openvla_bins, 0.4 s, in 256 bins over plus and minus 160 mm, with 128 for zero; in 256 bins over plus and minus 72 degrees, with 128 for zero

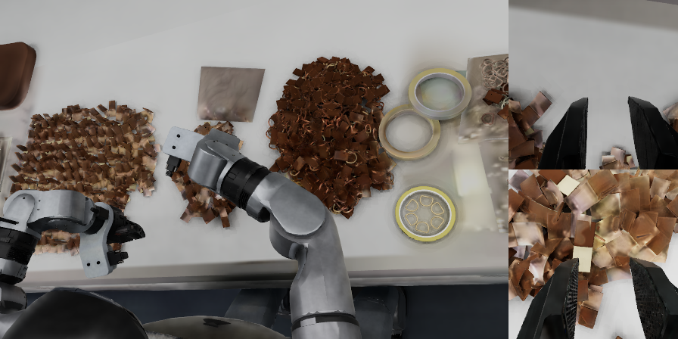R -72 -11 732, -12 7 99, 34 -93 11, 31. L -228 131 744, 37 39 84, -92 24 30, 24. Camera 705, -36 -25 -90

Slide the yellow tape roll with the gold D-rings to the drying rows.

197 144 94 121 122 78 75 128 128 128 128 128 128 72
